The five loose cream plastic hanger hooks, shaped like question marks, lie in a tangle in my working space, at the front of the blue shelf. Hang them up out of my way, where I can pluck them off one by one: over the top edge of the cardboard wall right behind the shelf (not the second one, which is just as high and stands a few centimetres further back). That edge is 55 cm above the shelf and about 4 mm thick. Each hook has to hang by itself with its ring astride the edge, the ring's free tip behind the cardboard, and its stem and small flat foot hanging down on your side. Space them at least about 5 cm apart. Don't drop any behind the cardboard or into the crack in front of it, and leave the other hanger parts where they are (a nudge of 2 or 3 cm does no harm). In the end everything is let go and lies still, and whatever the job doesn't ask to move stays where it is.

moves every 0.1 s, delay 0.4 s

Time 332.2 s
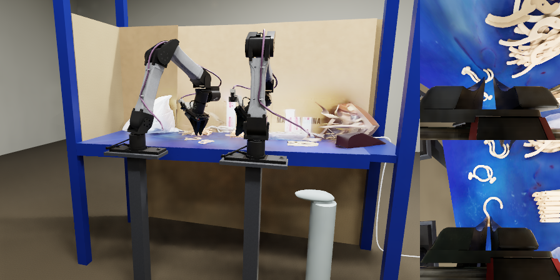C511 R528559572427564522536508593005 L484566600474594523572503569021

R516487518505500498496
R514488515504500498496
R511489513504499498496
R511489513504500498496
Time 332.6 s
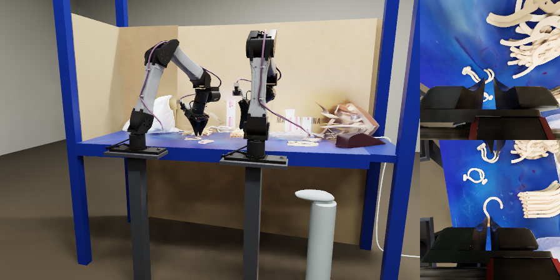C511 R533554578427565524535506593005 L483566600474594522572504569021

R511488513504500498496
R511487513504500498496
R510488512504500498496
R509490510504500498496
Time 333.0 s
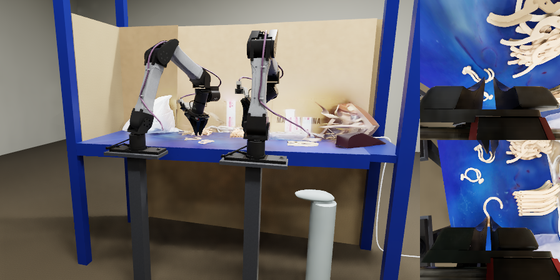C511 R535552580427565524535505593005 L483566600474594522572503569021

R508492508503500498496
R507493508503500498496
R507493508503501498496
R507493508503501498496
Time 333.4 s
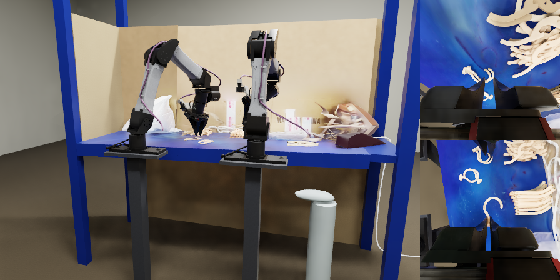C511 R536550582427565524535505594005 L483566600474594523572503569021

R507493508503501498496
R507493508503501498496
R507493508503501498496
R507493508503501498496
R507493508503501498496
R506495506
R504498503
R502499501
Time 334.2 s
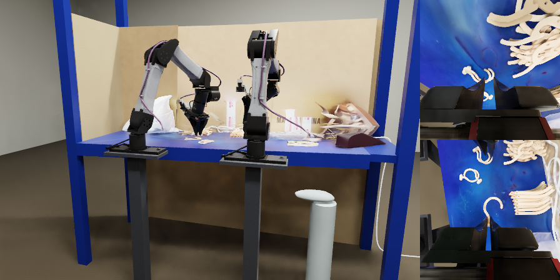C511 R536550582428565524535504594005 L483566600474594522572503569020

R502499501
hold
hold
hold
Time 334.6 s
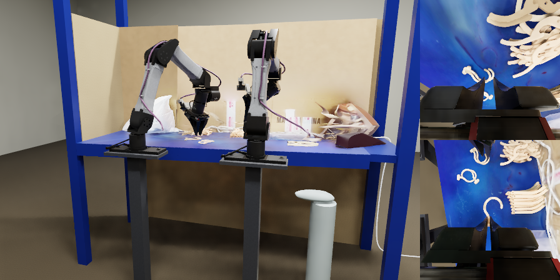C511 R537549583428565526535502593005 L483566600474594522572503569020

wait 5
R500490501501504500496 L500505500499499501500
R500480502501508499496 L500509500
R501466506503514499496 L500510500
R501454510505518499496 L499511500
R500456510504517499496 L498511499498499502500
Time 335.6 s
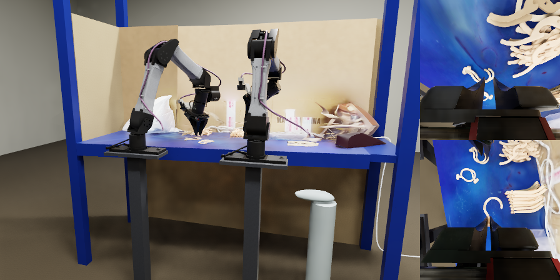C511 R538548584429565526536502593005 L483566600474594522572503569020

R499457511503519502496 L498511499497499502500
R499459514503520503496 L498512499497499502500
R496463512502517504496 L498512499497500502500
R495460513503517506496 L498513498497500503500
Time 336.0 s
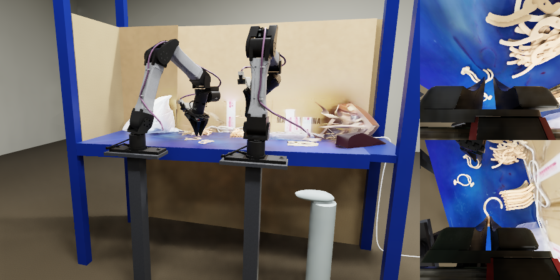C511 R539540586434565537547498588005 L484566600475594523571502570020

R496458515504518507496 L498515497497500503500
R496462513504516507496 L498515497497500503500
R494459512505517509496 L497515497497500503500
R494457514507517510496 L497515498497500503500
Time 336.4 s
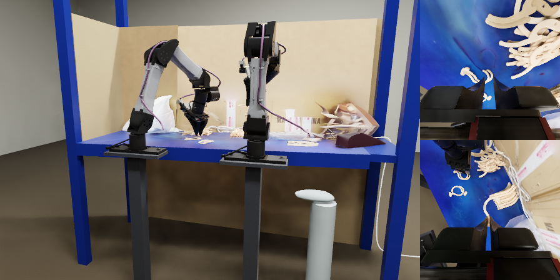C511 R541529591441563551562495578005 L484566601475594523571501570020

R494463511505514509496 L497515498497500503500
R494460510506514511496 L497514498497500503480
R494457513508515513496 L497514497497500503480
R493463509507512511496 L497513497497500503492
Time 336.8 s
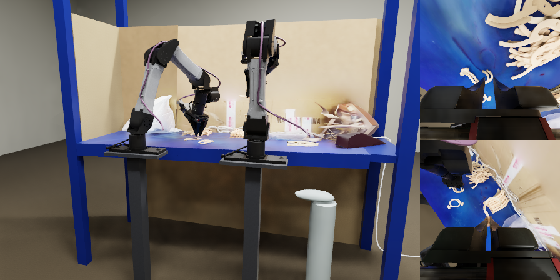C511 R541519597448556564575494566005 L484567601475594523571501570020

R492461506507512514496 L497512497497500503500
R492456508509513516496 L498512497497500503500
R491452509511513519496 L497511496496500504500
R490453506511512521496 L495511495496500504500
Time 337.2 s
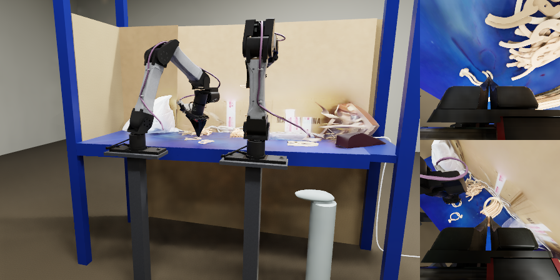C511 R542508602453546575584497554005 L484568601475594524571501571000

R489457503510511523496 L496504496497500503500
R489464501508509525496 L498497497499500501500
R489469500507507527496 L498493493499501501500
R490471500507505527496 L498489490
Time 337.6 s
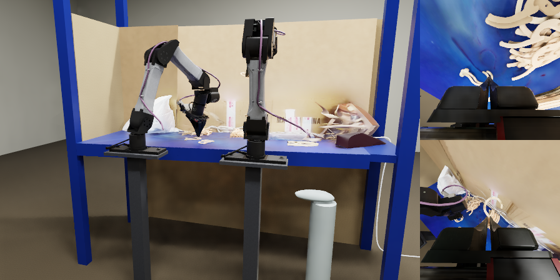C511 R542494608458528586590501544005 L483568601475594524571501571000

R490472499507502528496 L496487485
R490472499508501528496 L493488483
R490473499508498528496 L490492478
R491474499508497527496 L489494475
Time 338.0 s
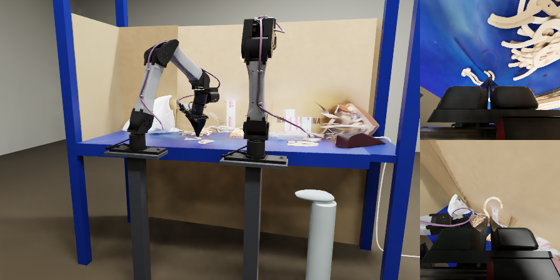C511 R540477611462502592592515537005 L482566600475594523571502571000

R492477502507494527496 L489498474
R494482507506493527496 L490502476500502500500
R496487512504491527496 L492507479
R497488514504489527496 L493510481
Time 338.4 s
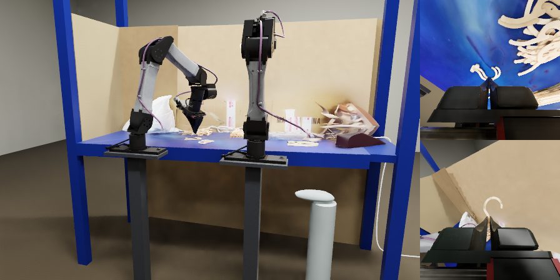C511 R539465612463481591587526541005 L479563595475594523570501571000

R498484516505487526496 L497511487
R499479517507486525496 L498511490
R499476515507486522496 L501509494
R499477513506487519496 L502507495
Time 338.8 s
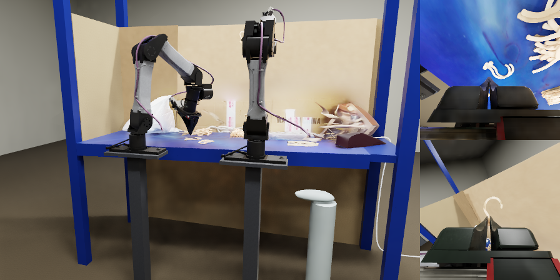C511 R538455613463460584577537552005 L475563588475594523571502570000

R498481508504489515496 L503505497500501500520
R497484505504492512496 L503503497500501501520
R496487501503495508496 L503503497499501501516
R496490499502497506496 L502502497
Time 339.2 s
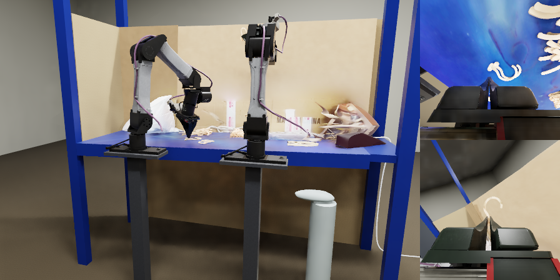C511 R539450621462444574561546565005 L473567586475594523571501571000

R496491498502498504496 L504493499500501500500
R496492497502498504496 L507483501
R495493498502499503496 L508476502
R496494498502499503496 L512471506503501497500
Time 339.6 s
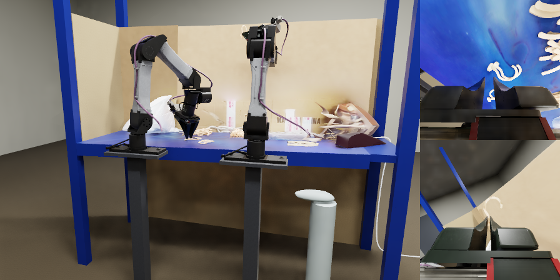C511 R540448623463441571554549569005 L473567585475594523571501571020

R496494498502499503496 L511473505503501497500
R496494498502499503496 L510478504502501498500
R496494498502499503496 L509482503502502498500
R496494498502499503496 L509484503502502498500
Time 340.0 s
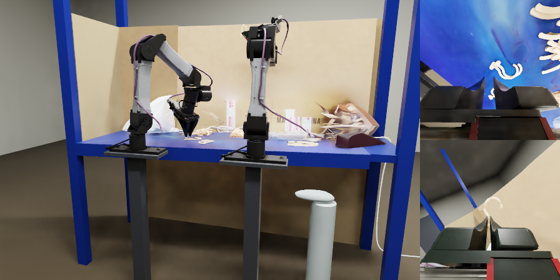C511 R540447623463440571552550569005 L473564585474594522571503571020

R496494498502499503496 L509484503
R496495499 L509483504
R497496499 L509484503
R497496499 L509485503
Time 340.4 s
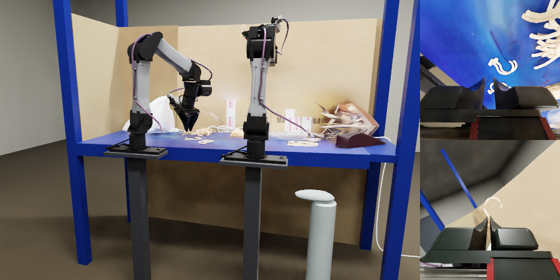C511 R540447623463440571552550569005 L473558585474594523570502571020

R497496499 L509488503
R497496499 L508490503
R497496499 L508492502
R497496498 L508492502
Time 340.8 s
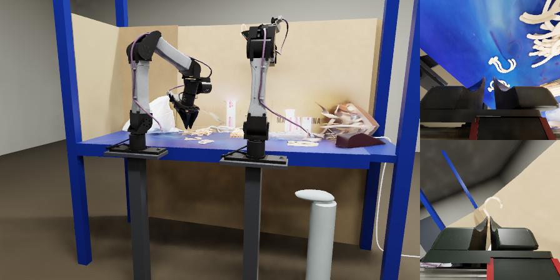C511 R540447622463440571551550570005 L473556585475594523570502571020

R497496498 L508492502
R498497499 L508492502
R498497499 L508492502
R498497499 L507494503
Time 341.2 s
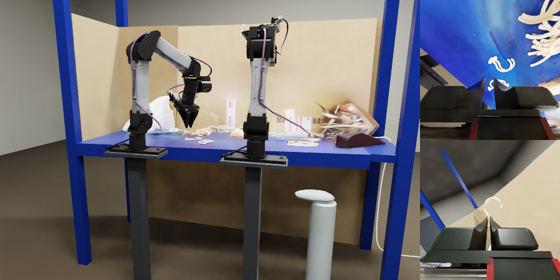C511 R540446622463440571551550570005 L473555585475594523570501571020

R498497499 L503497501
R498497499 L501500501
R498497499 L501500500
R499498499
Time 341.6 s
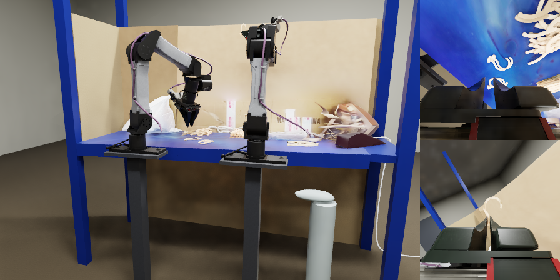C511 R539446622463439570551550570005 L475553586476594524571500570020

hold
hold
hold
hold
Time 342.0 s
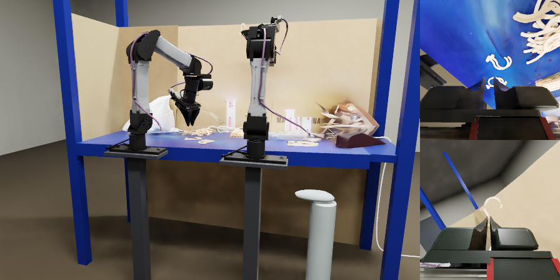C511 R539446622463439570551550570005 L475553586477594525571499570020

hold
hold
hold
R501496504 L503506508499500501500
R502492508 L508511516498500502500
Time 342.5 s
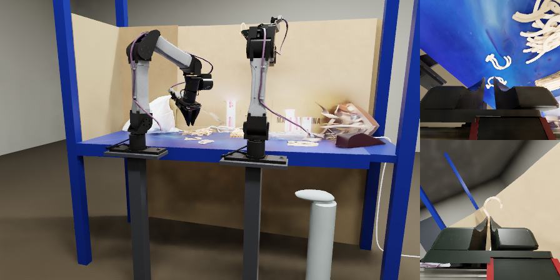C511 R539445622464438570550550570005 L475552586477594525571499570020

R504483515 L514518525497500503500
R505478520 L517522530496500504500
R506476522 L518520533497500503500
R505476520 L513521527
R505476518 L508522521
R504483515 L497526510497500503500
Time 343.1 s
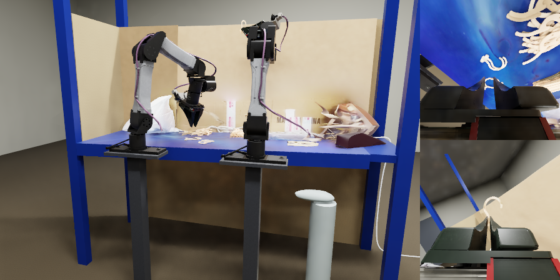C511 R540441625463438569550549571005 L479555590475594523571502570020

R504488512 L491529504496500504500
R503497508 L489527501496500504500
R502502506 L487527499496500504500
R501504504 L485526497496500504500
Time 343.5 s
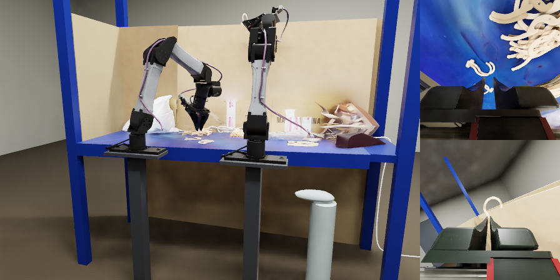C511 R542432632463438569550549571005 L485561598474594522571503570020

R501503503 L485524496496500504500
R501503503 L485521495496500504500
R501503503 L486520495496500504500
R501503503 L486520496496500504500
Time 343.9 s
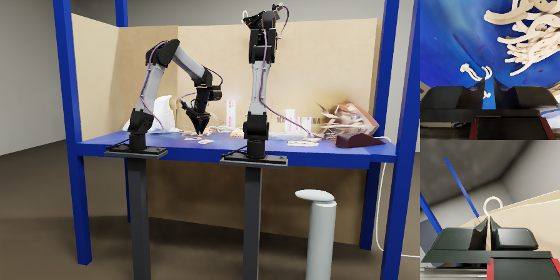C511 R542429634463437568550548572005 L485565600474594522571503570020

R501502502 L486520496496500504500
R501501502 L486519495496500504500
L486519495496500504500
L487518495496500504500
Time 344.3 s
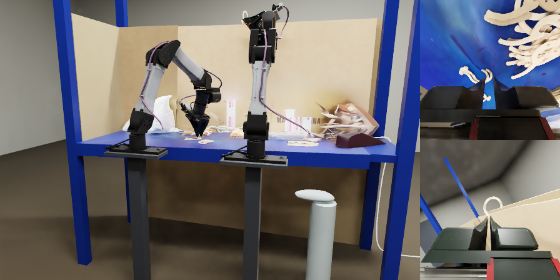C511 R542430634464438569550549571005 L485568601474594522571503570020

L486517495496500504500
L488514495496500503500
L490510496497500503500
L491508497498500502500
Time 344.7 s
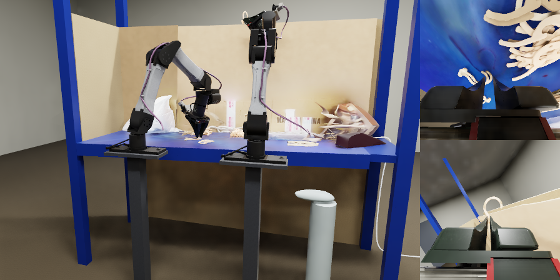C511 R542430634464438569550550571005 L484569601474594522571503570020

L493505498
L495503499499500501500
L495503499
L495503499
L495503499
L495503499
L495503499
L495503499
L495503499
L495503499
L495503499
L495503499
L495503498
L496503498
L496503498
R502501506501501499496 L498495499501500500500
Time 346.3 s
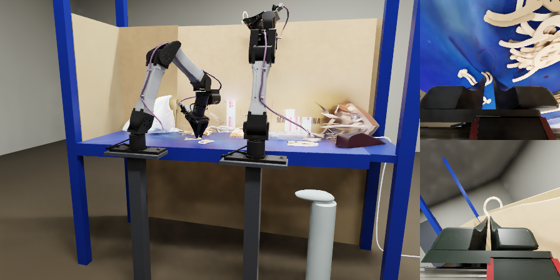C511 R542430635464438570550550571005 L484570601474594522571503570020

R504501512501502499496 L499488500502500499500
R506502518500503499496 L499487500
R507503519500503499496 L501486501502500498500
R508501518501504499496 L497493497501500500500
R508499517501504499496 L493498494500500501500
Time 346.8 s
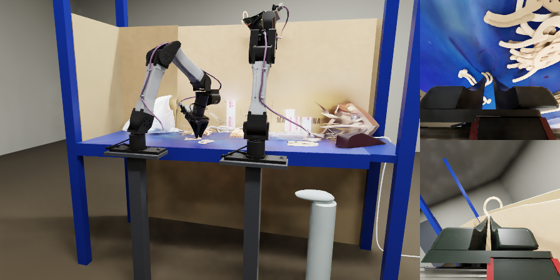C511 R542430635464438569550549571005 L484569601474594522571503570020

R507498516501504499496 L496500497
R506498514501503500496 L502500502
R504500505502502500496 L503498504
R501502496503502499496 L504498504
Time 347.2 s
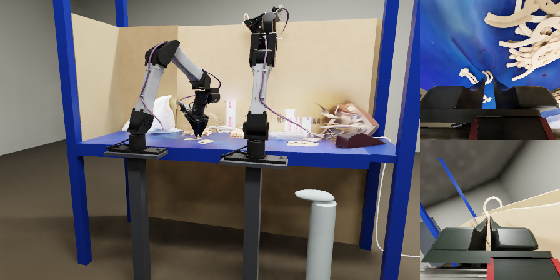C511 R544431642464439571551550570005 L483568600474594522571503570020

R500509494503502499496 L504498504
R501518496 L504498505
R500517494 L504498505
R499509488502502499496 L504498505
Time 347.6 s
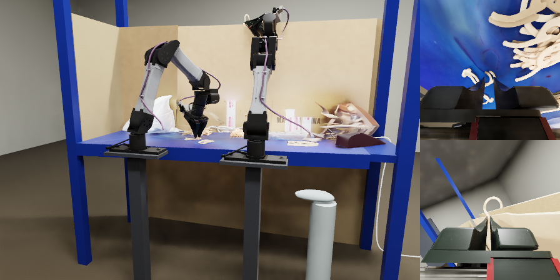C511 R545430645464438570552549570005 L483569600474594522571504570020

R497499484504502499496 L504498504
R497499485503502499496 L504498505
R498497488503502499514 L504498505
R499496490502502499514 L504498505
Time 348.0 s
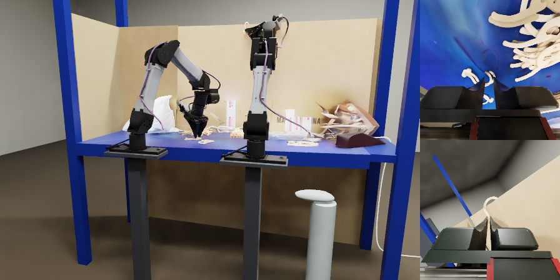C511 R546440648465440572552551569005 L483569600474594522571504570020

R499495491502502499511 L504498504
R499493490 L504498504
R501496486502501499500 L504498504
R503498482502500499500 L504498504
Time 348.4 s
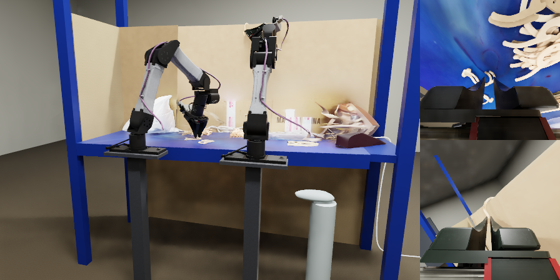C511 R546441646465439571552550569012 L483569600474594522571504570020

R505502475 L504498504
R508503468 L502499503
R509504463
R507504463501500499500
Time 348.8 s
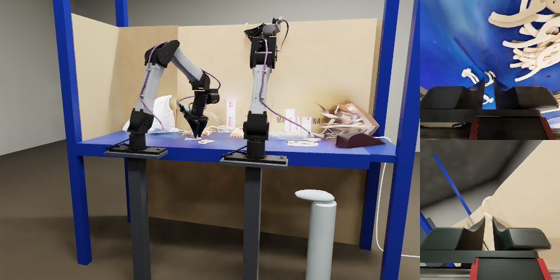C511 R546443646465439571552551569017 L483569600474594522571503570020

R504504466
R502502472500499500500
R501501475
R501500477
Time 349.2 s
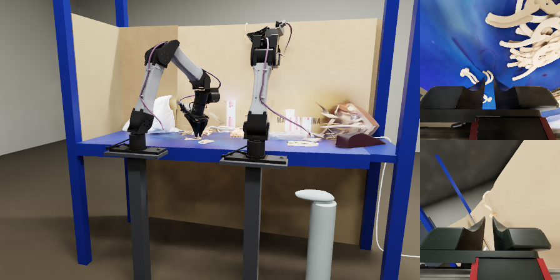C511 R550448639466439571553550569017 L483568601475594523571502570020

R501499478
R500498478
R499497479
R499497479502499500500
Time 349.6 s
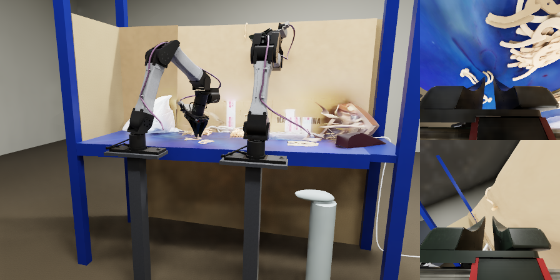C511 R551450634466439572552551568017 L483568601474594523571503570020

R500497479
R499497482
R499496484
R497494486
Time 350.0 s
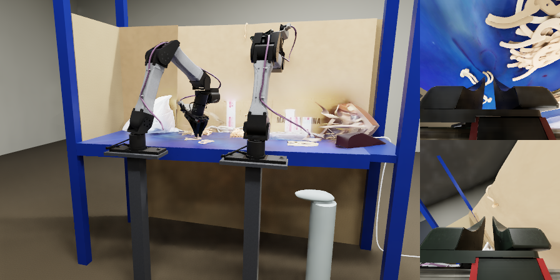C511 R552452632466439572552552568017 L483568601474594523571503570020

R497494486
R497493486
R497493486
R497493486
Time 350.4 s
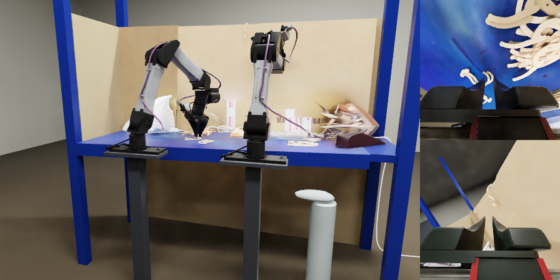C511 R552453630466439572551552569017 L483568601474594523571503570020

R498493486
R498493486
R498493489
R498496491
R499498493
R499498493
R499498493
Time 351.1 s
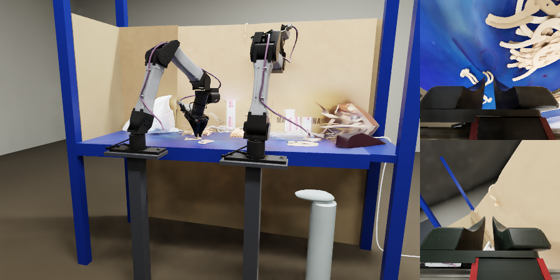C511 R552452629466438571551551569017 L483568601474594523571503570020

R499498493
R499498493
R499498493
R499498493
R499497494
R499497495
R499498497
hold
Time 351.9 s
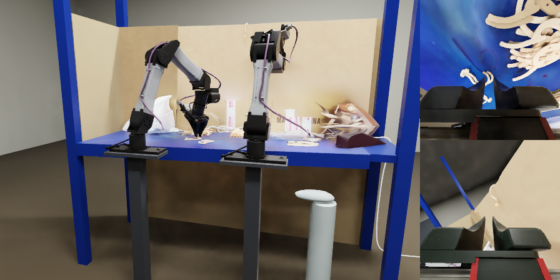C511 R552452628466438571551551569017 L483568601474594523571503570020

hold
hold
L500501500500500500491
L500502500499500500491
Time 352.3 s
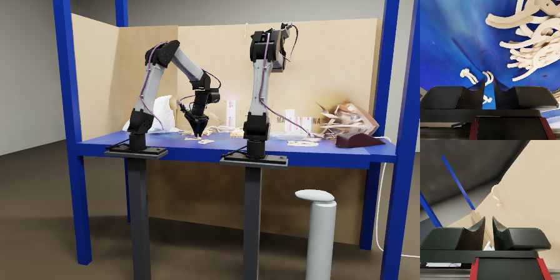C511 R552451627465438570551550570017 L483568601474594523571503570020

L499504499499500501494
L499506499
L499507498498500501500
L498510497497500502500
L498511497497500502500
L497512496497500503500
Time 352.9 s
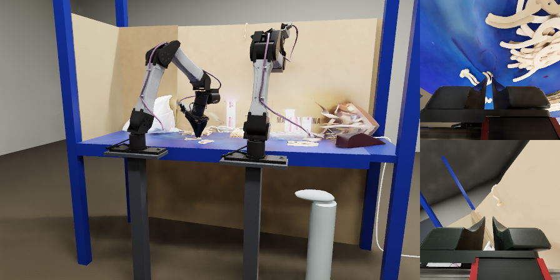C511 R552451627465438570551550569017 L483569601474594522571504570012

L496513495497500503500
L496514495497500503500
L495514495497500503489
L495514495497500503489
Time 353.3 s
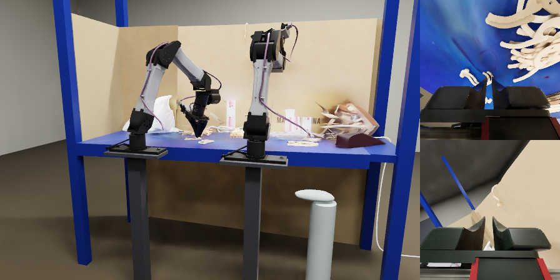C511 R552451626465438570551550569017 L483569601473594521571505570012

L494514494496500503495
L494514494496500503500
L494514493497500503500
L494513493497500503496
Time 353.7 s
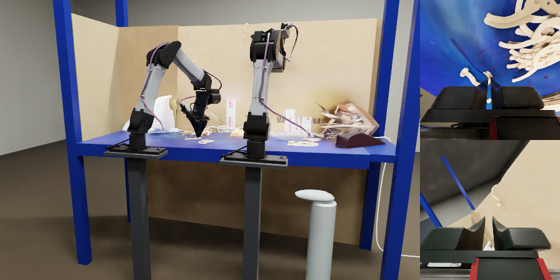C511 R552451626465438570551550569017 L484569601473594522571505570006

L494513493497500503496
L495508495498500501496
L496503496499500500496
L496503496
L496504495
L496504495
L496504495
L496504495
L496503495
L496504495
L496504496
L496504495
L496504495
L496504495
L496503496
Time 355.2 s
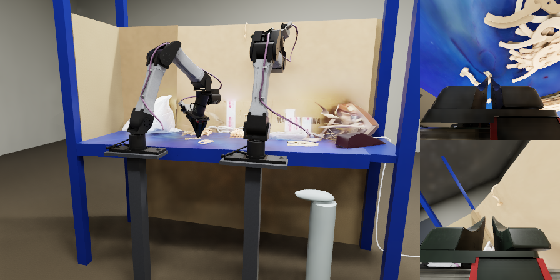C511 R552451626465438570551550569017 L484569601473594522571504570005

L496503496
L496504496
L496504496
L496501495
L496498495
L495494492
L495491491
L492488486
L490485483
L488483479
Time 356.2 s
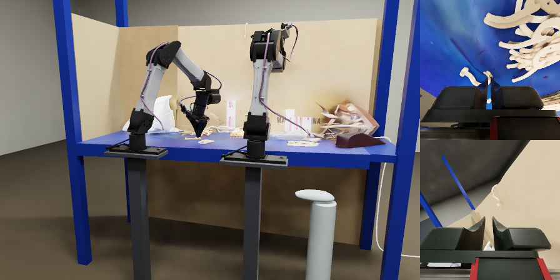C511 R552451626465438570551550569017 L484569601473594522571504570005

L488483476
L488489474
L489494474502500497496
L491500477502500497496
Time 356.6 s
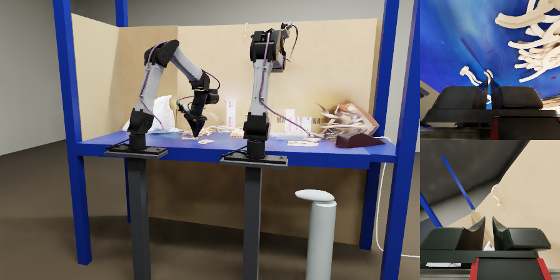C511 R552451626465438570551550570017 L480568597471594520571507570005

L494503481502499497496
L497504488
L499504492
L502502496
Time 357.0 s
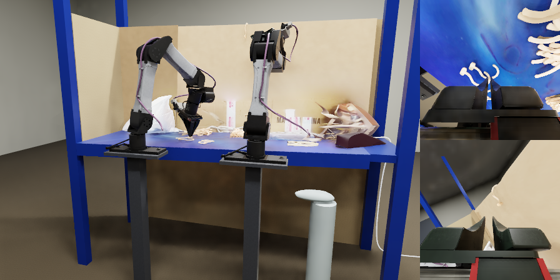C511 R552451626465438570551550570017 L474566589471594520571507570005

L502503496
L502503496
L502504496
L502504496500500499519
